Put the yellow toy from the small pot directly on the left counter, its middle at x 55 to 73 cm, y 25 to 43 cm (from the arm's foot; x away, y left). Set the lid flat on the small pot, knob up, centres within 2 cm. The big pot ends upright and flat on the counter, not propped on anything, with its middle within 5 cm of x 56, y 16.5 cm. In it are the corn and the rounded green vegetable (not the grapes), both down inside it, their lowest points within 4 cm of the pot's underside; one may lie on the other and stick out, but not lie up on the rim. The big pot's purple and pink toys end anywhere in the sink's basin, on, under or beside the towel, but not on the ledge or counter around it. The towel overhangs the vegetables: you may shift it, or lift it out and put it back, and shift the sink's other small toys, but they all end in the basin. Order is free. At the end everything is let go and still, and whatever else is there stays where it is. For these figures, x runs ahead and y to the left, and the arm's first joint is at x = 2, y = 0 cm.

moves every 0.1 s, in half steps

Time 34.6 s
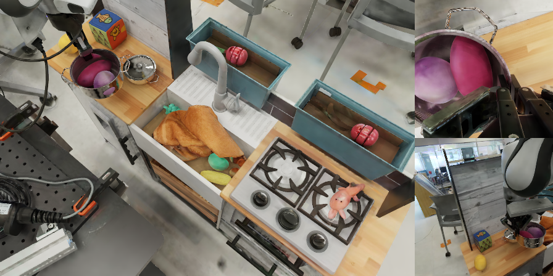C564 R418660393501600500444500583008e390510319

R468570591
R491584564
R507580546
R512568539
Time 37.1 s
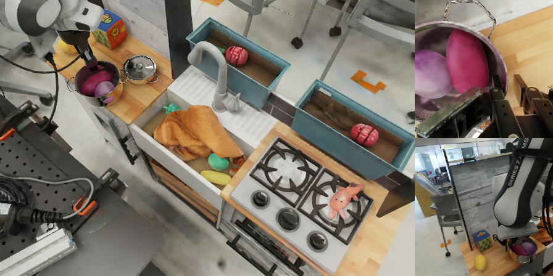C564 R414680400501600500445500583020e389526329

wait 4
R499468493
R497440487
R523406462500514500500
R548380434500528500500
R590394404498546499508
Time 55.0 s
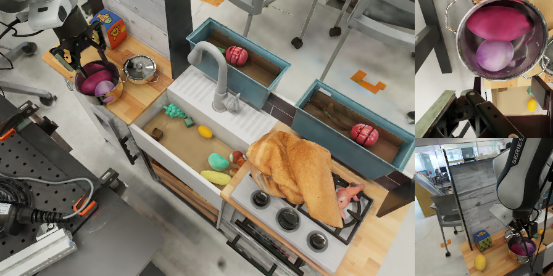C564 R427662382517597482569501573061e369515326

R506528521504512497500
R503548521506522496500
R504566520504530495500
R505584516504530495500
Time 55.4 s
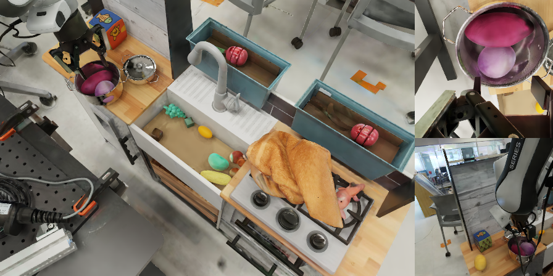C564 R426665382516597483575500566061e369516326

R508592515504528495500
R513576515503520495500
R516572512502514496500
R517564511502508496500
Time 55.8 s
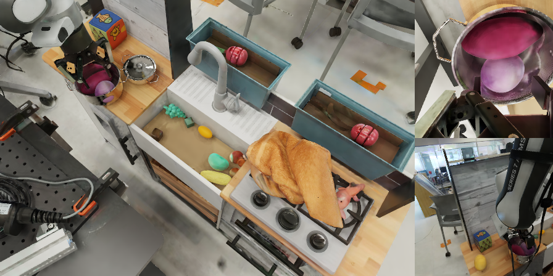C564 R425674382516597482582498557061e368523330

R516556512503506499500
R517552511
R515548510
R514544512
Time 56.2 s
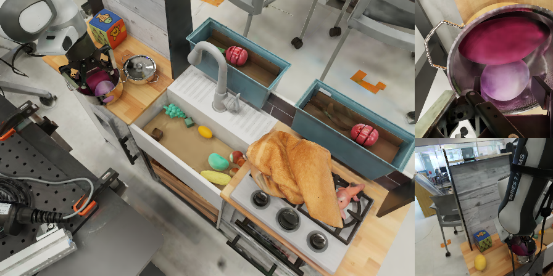C564 R426680380516597482583497556061e369527332

R513542511
R510538507
R507536504
R506534501
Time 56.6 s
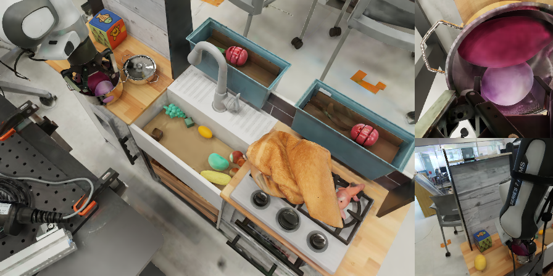C564 R426682380516597482583497555061e370529332

R506530501
R506526501
R507522504
R507520504
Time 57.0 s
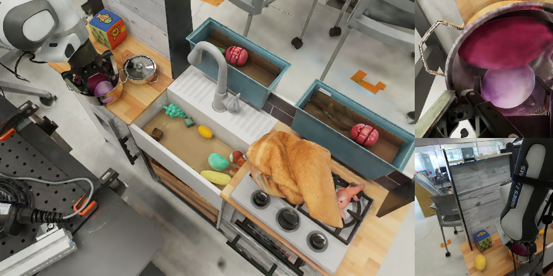C564 R426683379516597483583496555061e370530333

R507520504
R507520504500500500460
R506518505500500500460
R505514507500500500460
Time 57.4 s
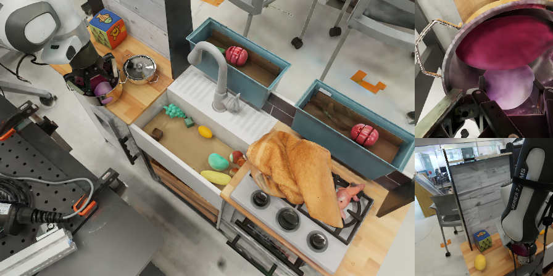C564 R426685379516597483584496555051e370531333

R504510506500498500460
R502508505500498500460
R500506504500498500460
R501506503
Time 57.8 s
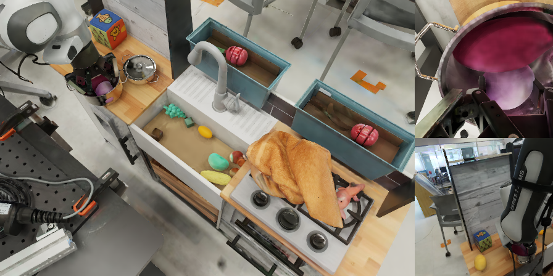C564 R427685380516597483583496555051e371531333

R500506500
R500506500
R498506499
R499506497
R499506497
R499504497
R499504497
R499504497
R499504497
R499504497
R499504497
R499504497
R499504497
R499504497
R499504497
R499504497
R495484497
R488462497
R484436492
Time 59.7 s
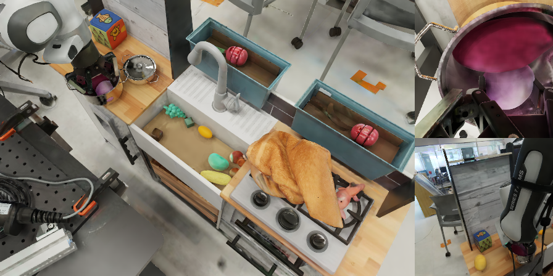C564 R427685381516597483583496555051e370531333

R478412487
R486382478
R492360467
R530368452494478504490
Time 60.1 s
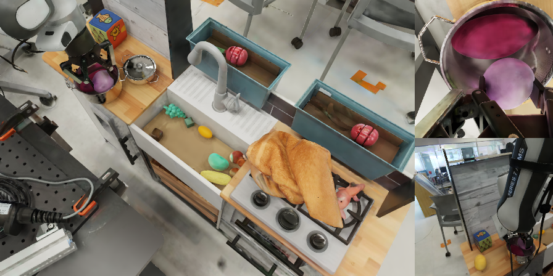C564 R427674383517597485582494557051e369525331

R564386438492456507490
R598422432490438511490
R620448436492428512490
R632466449495422511490
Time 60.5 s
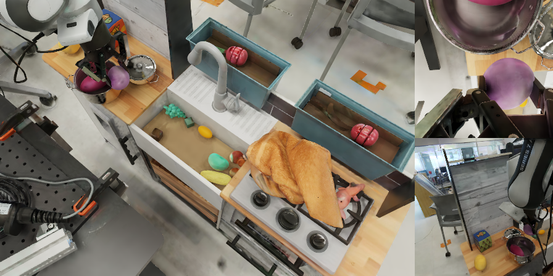C564 R441666378518597486565498576051e376517327

R633476461497420512490
R626478466497418512490
R621478470497416512490
R621478472497414512490
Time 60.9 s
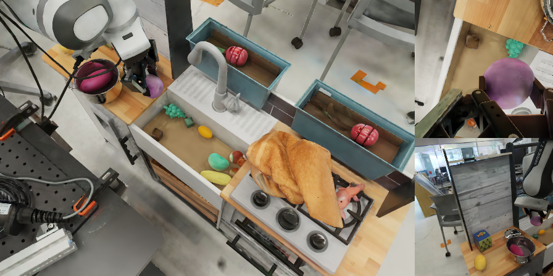C564 R466666371517598492524503597051e397518322

R621480472497414512490
R619490471497414510490
R616500468496414509490
R612522463496414509490
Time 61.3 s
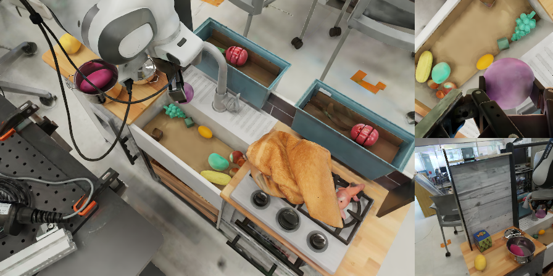C564 R485666366514599499481504598051e414520314

R604540460494414508490
R596560454494414508490
R589574450494414508490
R579586448494418508490
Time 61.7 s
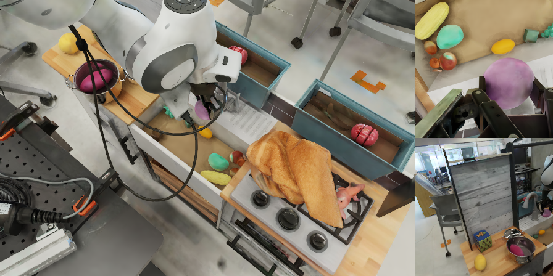C564 R501674357510599503442503581051e429529304

R574592449492420507490
R558598459492436507490
R545602471493448505490
R526600484494466504490
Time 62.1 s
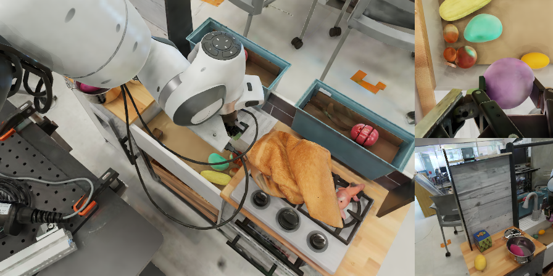C564 R510689349505600504420501561051e439543297

R512596493495478502490
R505582503496486498490
R504570511497490496490
R504554511497492496490
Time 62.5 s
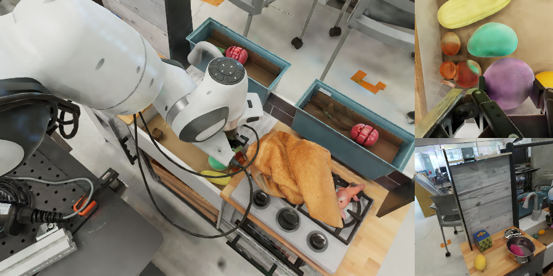C564 R510700346503600504418500557051e442554296

R503544508495492496490
R496534505495492496490
R487528500495492496490
R488518501495492496490
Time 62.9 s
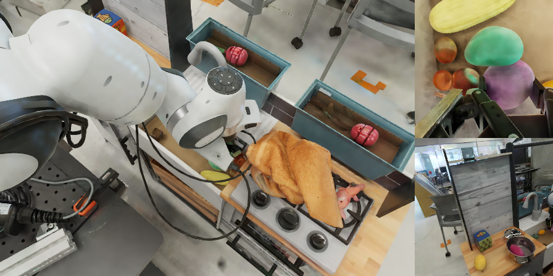C564 R510707346503600504418500557051e442560296

R490508502495492496490
R492500503495492497514
R493498501495492497512
R493498501495492497512
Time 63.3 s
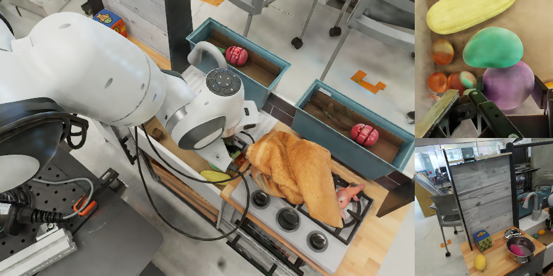C564 R510708347503600505418500557060e442560296

R493498501495492497506
R497498496495494497500
R497498496495496497500
R497498496
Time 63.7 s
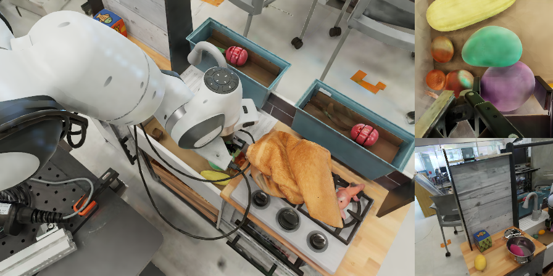C564 R509708347504600504416502554063e441560297

R496498498
R496496498
R499496497
R499496497
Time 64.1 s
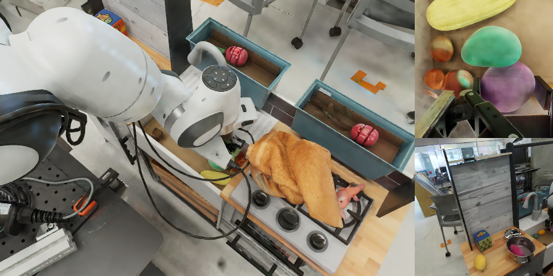C564 R509708347505600502415503553063e441561298

R499496497
R498496499
R498496499
R498496499
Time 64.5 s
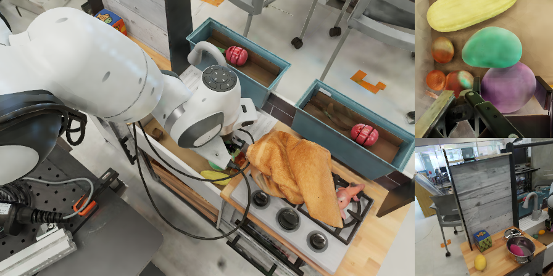C564 R509708347505600502416503554063e441561298

R498496499
R498496499
R491470496
R485444490
R471402481
R460372473
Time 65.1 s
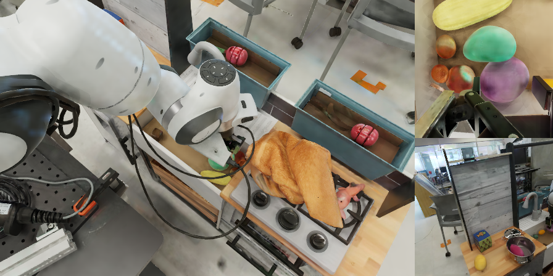C564 R508701346506600503416503554063e440552298

R439344475500502504500
R420328476501504507500
R393332492504510511493
R367340508506512514493
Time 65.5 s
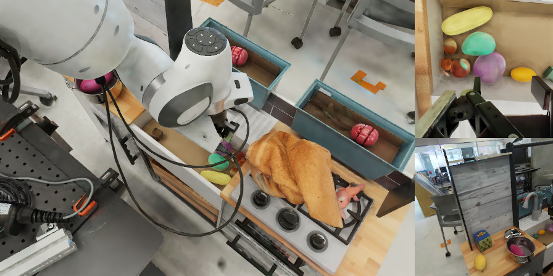C564 R501679346505600503417502556059e436530296

R342366527508516520495
R329386536509516522500
R324418550507516521500
R328442560507516521500
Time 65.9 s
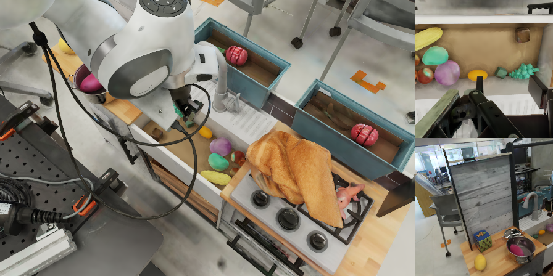C564 R477663353496600507422493562056e427512294

R332466574506518521500
R341482587508518520500
R350490598509518518500
R355494605510518516500
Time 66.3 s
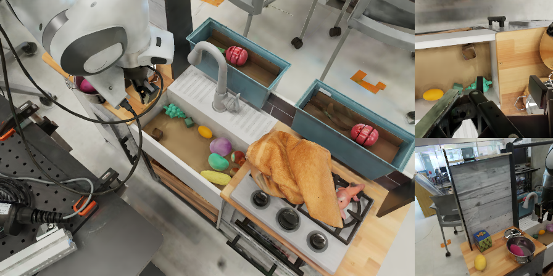C564 R452661365487599510429484568056e420507297

R362498604509516513500
R368500600509514513500
R385506593508512511500
R400510587507510508500
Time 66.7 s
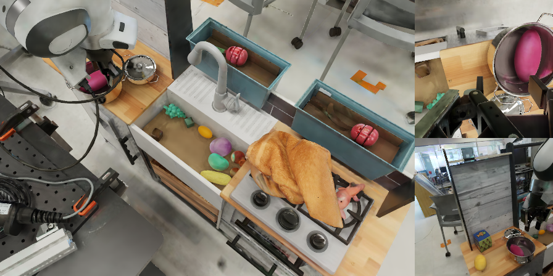C564 R433660376482598513433478571056e415507302

R422516578506508505500
R435520568505506504500
R456518554505506504500
R471516546505504503500
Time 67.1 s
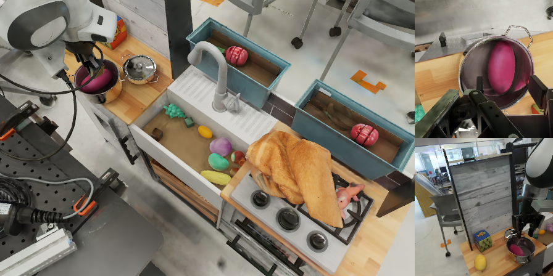C564 R420662384481597514435477572056e411509307

R490514538505504503500
R500510531504504502500
R506510529504504502500
R506508529504504502500
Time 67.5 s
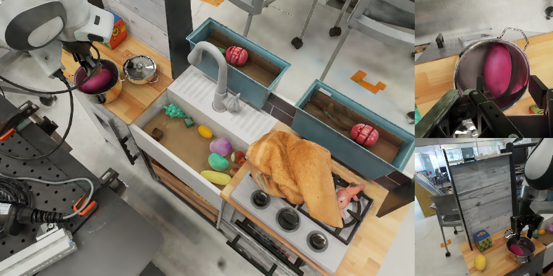C564 R418662384481597514435477573056e411509308

R506508529
R506508529
R505508527
R504508520
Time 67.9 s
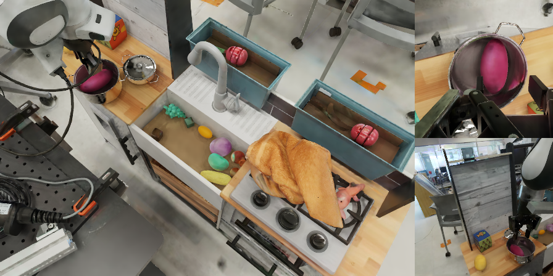C564 R418663387481597515437476574056e411510309

R504506511
R503504504
hold
hold
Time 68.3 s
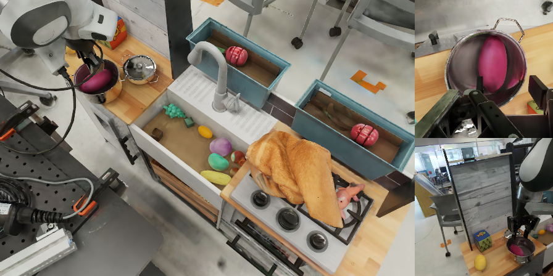C564 R419664388481597516437475574056e411512310

R499496497
R499496497
R499496497
R499496497
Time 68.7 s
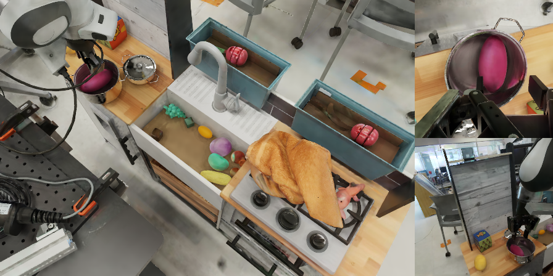C564 R419664388481597516437475573056e412512310

R499496497
R499496497
R499496497
R505518512498504504500
R511542528496506507500
R510570529493510510500
R506590525492510512500
R502582519493510510500
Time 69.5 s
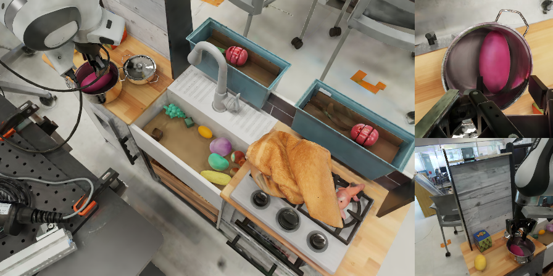C564 R420670391478596515440475575056e413517313

R495578515494508508500
R491566513495506506500
R490552511496504505500
R488546510496504503500
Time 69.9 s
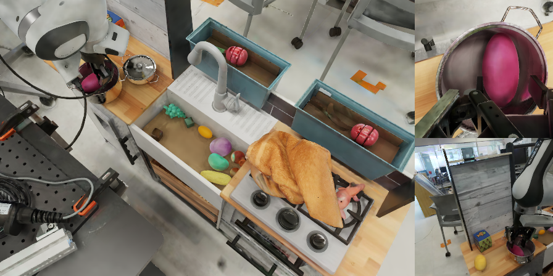C564 R419678391476596514441474577056e415524316

R491542509496504503500
R494538508
R495534506
R497528505
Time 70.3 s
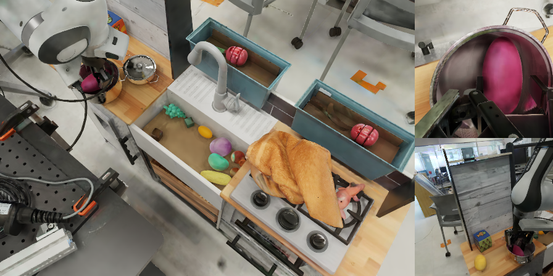C564 R418683391475596513441474577056e416528317

R496524503
R496522498
R494522495
R494522495
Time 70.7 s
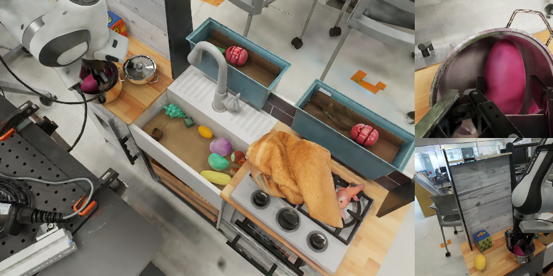C564 R417684391475596513441474577056e416529318

R495518496
R496514498
R496510498
R498510499
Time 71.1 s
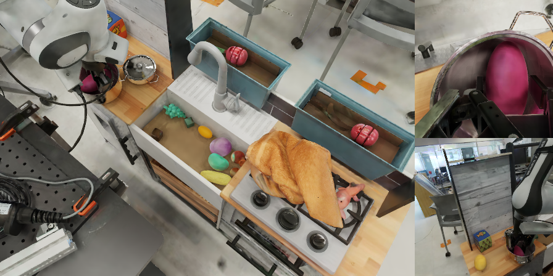C564 R417685390475596513442474577056e416530318

R498508499500504500460
R498506499500504500460
R497504501500502500460
R497502501500502500460
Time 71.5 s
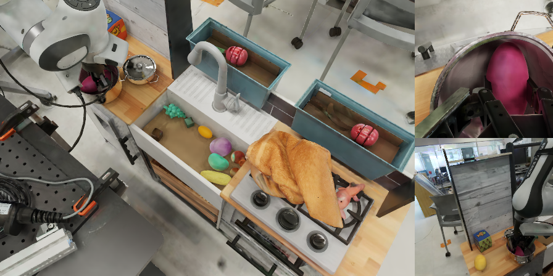C564 R417686390476596513443475578040e416531318

R497500501500500500460
R500500500500500500460
R500500500500500500460
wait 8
R504478493
R507458486
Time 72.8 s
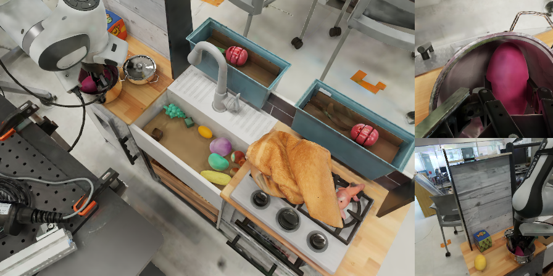C564 R417686390476596514443475578040e416530318

R511432474
R514408462
R517382457
R518364455
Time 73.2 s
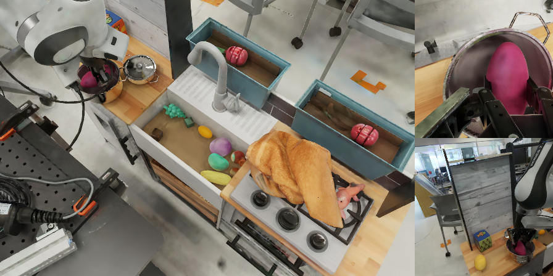C564 R420677389477596515443475578040e416523314

R550380440501490507490
R581402426505482509490
R624442425508474511490
R655476434512470512490
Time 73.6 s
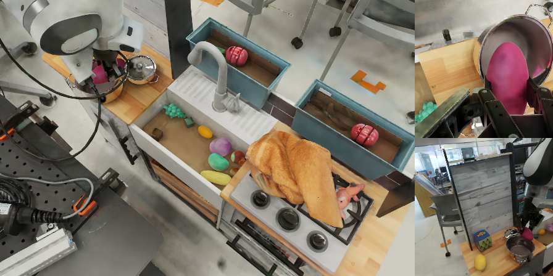C564 R434665381475596515439472574040e420515304

R668502444514466513490
R673518460516466512490
R644558470514470512490
R614594476513474511490
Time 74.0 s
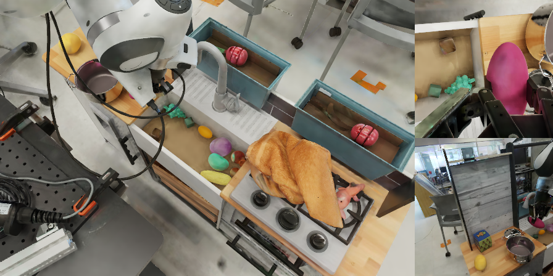C564 R460668371469594517431466564040e432522296

R566622488509482509490
R534636499506488505490
R508626506505490504490
R502612510504492502490
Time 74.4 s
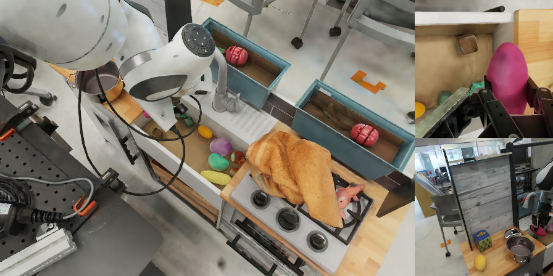C564 R463687369464592518430461560040e439538296

R504590511503494499490
R505574507502494496490
R509560504502494496490
R512552503502494496490
